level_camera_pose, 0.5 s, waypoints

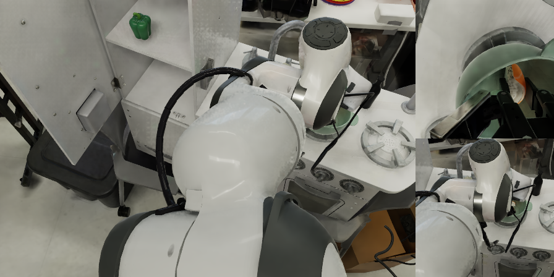R 284 712 510, 28 93 22, -10 -20 97, 24. Camera 1034, 0 86 52, 100 0 0
R571678378528593522490480597024

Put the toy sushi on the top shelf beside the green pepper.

R571678378529593522490480597000
